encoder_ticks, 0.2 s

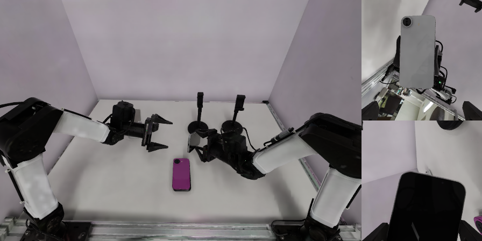R joints 49 102 37 50 8 104, 319 -62 126, 72 63 -27, -34 -2 -94, 77. L joints -29 104 52 32 61 -101, 300 63 171, -4 -98 -18, 49 -18 86, 94. Camera -175 8 661, 75 0 -66, 1 -100 1
2609,3213,2464,2620,2141,3228,77,1718,3234,2635,2410,2741,893,94

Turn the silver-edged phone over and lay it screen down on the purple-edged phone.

2624,3250,2460,2737,2153,3237,58,1718,3234,2635,2410,2741,893,94
